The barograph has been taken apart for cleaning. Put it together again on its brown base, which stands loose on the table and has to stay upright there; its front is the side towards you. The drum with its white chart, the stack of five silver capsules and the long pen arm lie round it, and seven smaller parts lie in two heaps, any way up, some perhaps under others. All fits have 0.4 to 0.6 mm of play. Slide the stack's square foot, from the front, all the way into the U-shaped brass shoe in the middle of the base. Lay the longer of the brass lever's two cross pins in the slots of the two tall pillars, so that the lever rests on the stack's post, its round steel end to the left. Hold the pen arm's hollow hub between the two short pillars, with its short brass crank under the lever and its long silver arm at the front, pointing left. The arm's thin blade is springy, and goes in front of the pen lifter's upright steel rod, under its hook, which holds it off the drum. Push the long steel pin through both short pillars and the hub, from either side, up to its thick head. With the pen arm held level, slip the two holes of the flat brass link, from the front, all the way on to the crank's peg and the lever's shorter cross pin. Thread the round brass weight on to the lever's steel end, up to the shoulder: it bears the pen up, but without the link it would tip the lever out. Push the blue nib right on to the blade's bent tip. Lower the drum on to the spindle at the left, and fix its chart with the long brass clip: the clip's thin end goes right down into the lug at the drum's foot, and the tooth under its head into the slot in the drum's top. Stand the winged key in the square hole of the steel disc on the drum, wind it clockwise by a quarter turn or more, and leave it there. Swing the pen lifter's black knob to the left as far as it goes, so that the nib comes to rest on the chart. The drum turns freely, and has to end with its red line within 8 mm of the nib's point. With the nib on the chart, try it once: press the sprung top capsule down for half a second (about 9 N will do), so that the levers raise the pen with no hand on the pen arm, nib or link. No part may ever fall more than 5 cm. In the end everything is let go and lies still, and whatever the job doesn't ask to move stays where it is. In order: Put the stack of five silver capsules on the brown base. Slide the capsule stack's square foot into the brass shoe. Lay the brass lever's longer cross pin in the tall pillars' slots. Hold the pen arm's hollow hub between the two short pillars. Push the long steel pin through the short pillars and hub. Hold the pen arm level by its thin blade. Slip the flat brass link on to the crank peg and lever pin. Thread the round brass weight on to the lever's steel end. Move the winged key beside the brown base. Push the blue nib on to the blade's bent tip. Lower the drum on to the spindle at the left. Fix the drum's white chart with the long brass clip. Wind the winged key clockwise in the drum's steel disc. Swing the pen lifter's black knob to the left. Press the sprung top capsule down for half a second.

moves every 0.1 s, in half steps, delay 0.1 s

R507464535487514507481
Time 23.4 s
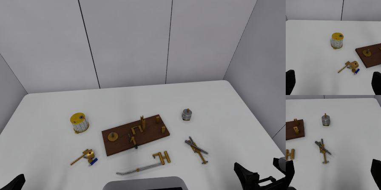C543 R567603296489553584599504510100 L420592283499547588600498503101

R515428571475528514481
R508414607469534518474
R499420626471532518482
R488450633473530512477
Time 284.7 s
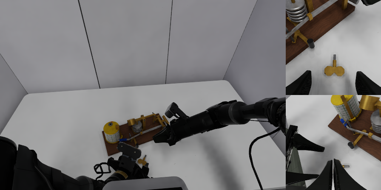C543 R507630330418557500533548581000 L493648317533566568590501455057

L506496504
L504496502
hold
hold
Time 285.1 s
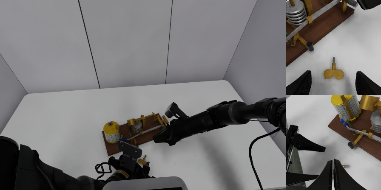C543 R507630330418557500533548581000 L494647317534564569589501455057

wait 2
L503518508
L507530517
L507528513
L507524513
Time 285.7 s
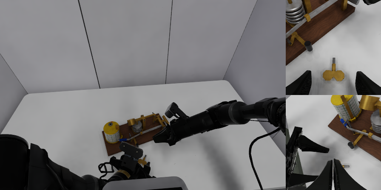C543 R507630330418557500533548581000 L495650319533565569589501455057

L507522511
L507522511
L506514506
L504512506
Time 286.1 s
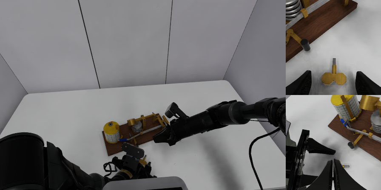C543 R507630330418557500533548581000 L496654321533565569589501455057

L504512506
L504512504
L504512504
L504514504
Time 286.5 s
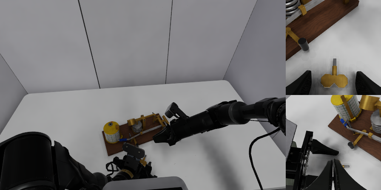C543 R507630330418557500533548581000 L496656322533565569590501456057

L504512504
L502506504
hold
hold
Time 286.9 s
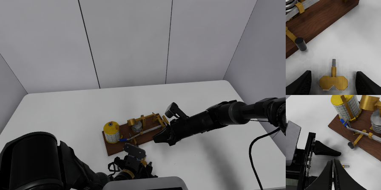C543 R507630330418557500533548581000 L497658322534564569589501455057

hold
L500502498498500500465
L500502498498500500465
L498502498498500500479
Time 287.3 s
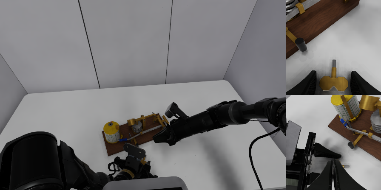C543 R507630330418557500533548581000 L497658322534564569590501455044

L498502498498502500487
L500502498498502500488
L498502496498500500488
L498502496
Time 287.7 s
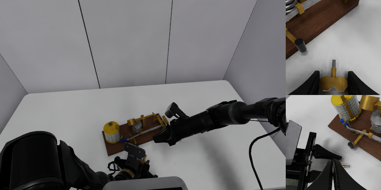C543 R507630330418557500533548581000 L497658323534564569589501455035

L498502498
L498502498
L498502498
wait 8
R485498543512498501500 L502472494498504502490
R470496586524496502500 L505442492498510504490
R454494613530494502500 L529432494507536515490
R445496616532494500500 L554432502518560521490
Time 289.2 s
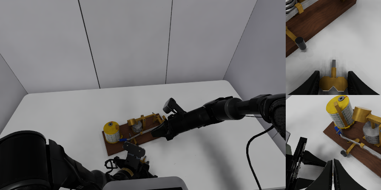C543 R504629338417556503531542585000 L497655320535568565588500452035

R438500612532494500500 L562442507526574528490
R434504609532494500500 L562444509530578530490
R428504605532494502500 L549444510534576531490
R426502601532494502500 L541446511536574533490
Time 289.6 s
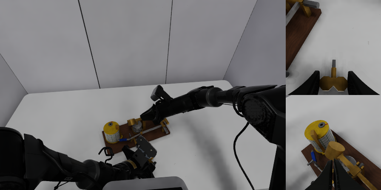C543 R495629354416554508527529592000 L503649319546570555567513427035

R451500567522498502500 L529448514540572533490
R476498532512500501500 L521448518540572535490
R491500511 L510450521542570535490
R495500510 L502450524544568535490
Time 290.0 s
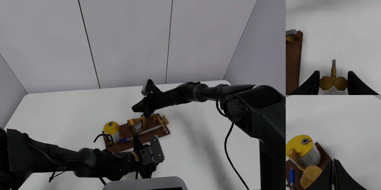C543 R486629365415551512523517596000 L507644319553574542522536409035

R497502510 L492452529545566537490
R497502510 L485452535547564540490
R497504508 L475452542547562542490
R497502508 L467452546547560544490
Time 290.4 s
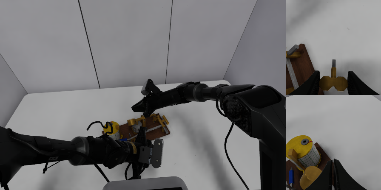C543 R486629365415551512523517596000 L504640322550578537479553418035

R498502506 L458452551547558548490
R500502506 L450450556546554550490
L441446562546552552490
L435444565546550554490
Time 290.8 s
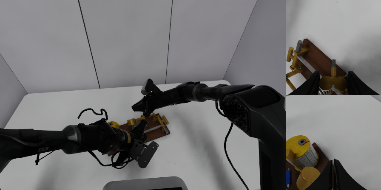C543 R486629366415551513524516596000 L495635328539583539440555442035

L427440569544548557490
L418436572544546559490
L410428574541542563490
L404422575541540565490
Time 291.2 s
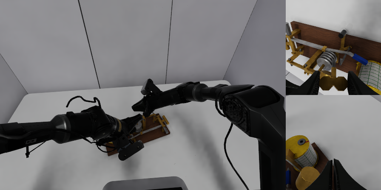C543 R486629366415551513524516596000 L482629337522586547413539471035

L398424575539536569490
L394428574537534571490
L430492555527524548490
L467556536516518527490
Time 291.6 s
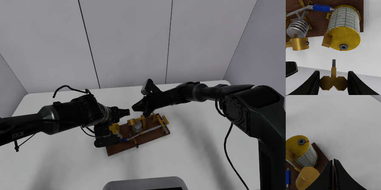C543 R486629366415551513524516596000 L464620347501581558401506492035

L498568522509512509490
L517554517508510501490
L519520517508508497490
L517502515506506496490
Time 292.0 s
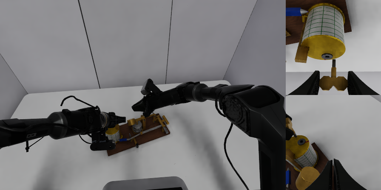C543 R486629366415551513524516596000 L461630350496579562400498495035

L515496509504508496490
L513496509502508498490
L511496509502508498490
L512496507502508498490
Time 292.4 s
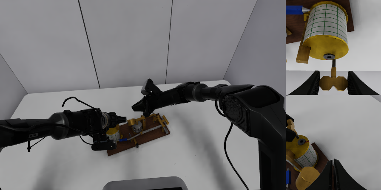C543 R486629366415551513524516596000 L461630351497578563400499496035

L510496507502506498490
L508496507
L504498504
L502498504
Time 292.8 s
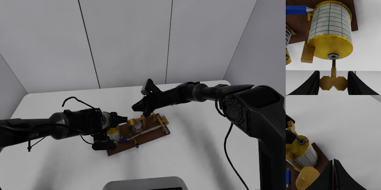C543 R486629366415551513524516596000 L463630351499578563400500498035

hold
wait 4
L500502498502502500490
L500506498504502500490
L500508496
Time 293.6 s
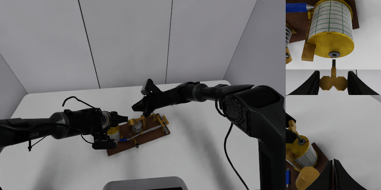C543 R486629366415551513524516596000 L463630352500577564400500500035

L498510496
L496510496
L496510494
L496508494
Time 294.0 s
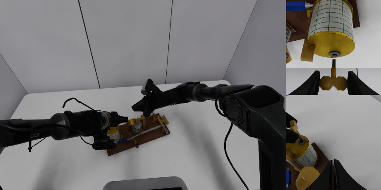C543 R486629366415551513524516596000 L463630352500576565400500500035

L496508494
L496508494
L496510494
L496508496
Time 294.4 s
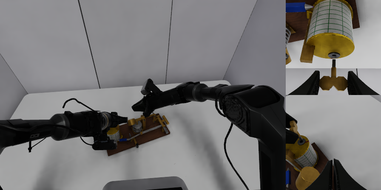C543 R486629366415551513524516596000 L463631352500576565400500500035

L498506498
L500504498
L500504498
L498504498
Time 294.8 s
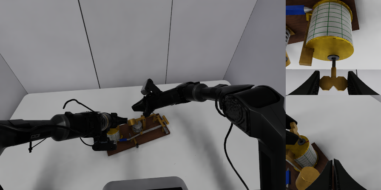C543 R486629366415551513524516596000 L463631352500576565400500500035

L498504498
L498504498
L500504500
hold
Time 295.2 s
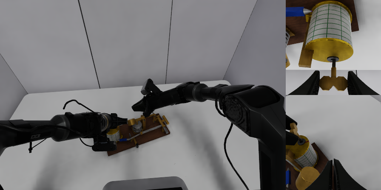C543 R486629366415551513524516596000 L462632352500576565400500500035

hold
hold
L498504500
L498504500
L498504500
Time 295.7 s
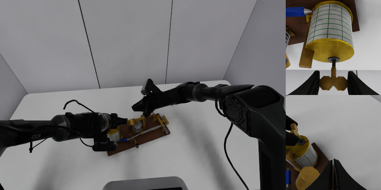C543 R486629366415551513524516596000 L463632352500576565400500500035

L500504500
L500506502
L500506502
L500506502
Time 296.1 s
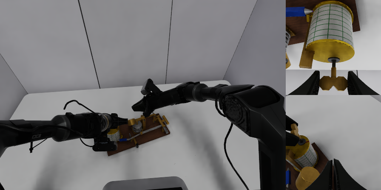C543 R486629366415551513524516596000 L463632352500576565400500500035

L500504502
L502502502
hold
hold
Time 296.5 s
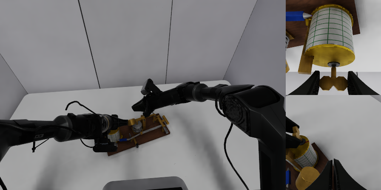C543 R486629366415551513524516596000 L463634352500576564400500500035

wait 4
L500496500
L498496500
L494492500
L490488499502496500490
L488486497
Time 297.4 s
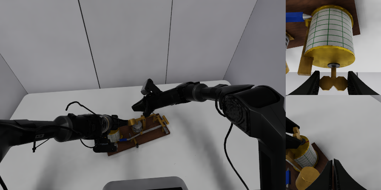C543 R486629366415551513524516596000 L463634352500576564400500500035

L494492498
L498500498500500500490
L498500500
L498500500
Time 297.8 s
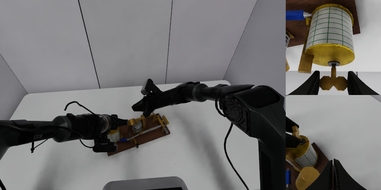C543 R486629366415551513524516596000 L463633352501576565400501500035

L498500498
hold
L496500498
L496500498
L496500498
L494498496
L494500496
L494498496
L494498496
L492500495
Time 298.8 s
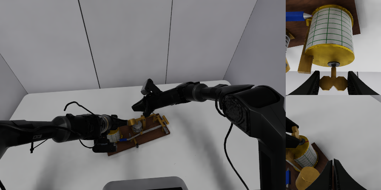C543 R486629366415551513524516596000 L463634351501576565400501501035

L492500495
L492500495
L492500495
L494500496
